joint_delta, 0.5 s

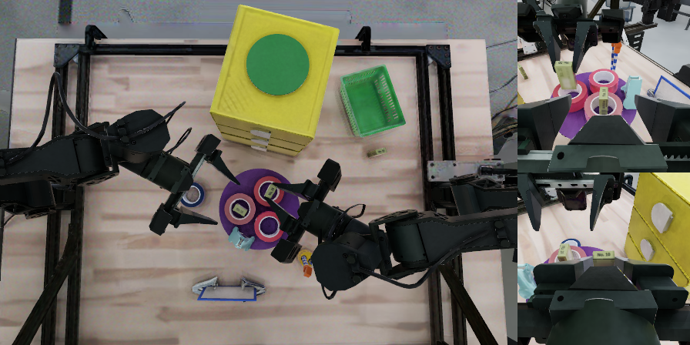R joints 14 90 55 -4 38 -154, 4 -33 178, 44 75 -49, 86 -51 0, 25. L joints 15 84 41 12 42 -159, -10 61 179, -48 -80 -36, -86 51 1, 78. Camera 1 3 699, 8 -2 -100, 0 -100 2

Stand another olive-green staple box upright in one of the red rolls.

R500528455575501498487 L500500500500500500501
